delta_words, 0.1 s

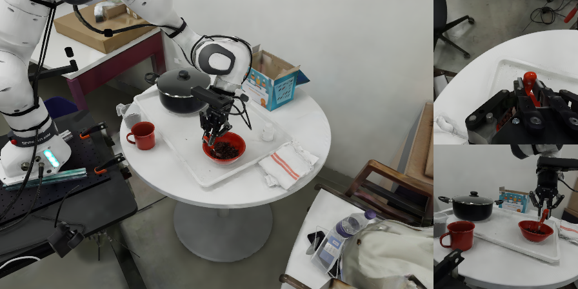R -30 714 776, -33 86 -39, -75 1 66, 17. Camera 855, 0 69 73, 100 0 0

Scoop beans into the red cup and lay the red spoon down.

R right 3 down 14 away 9 tipaway 5 tipright 3 close 17
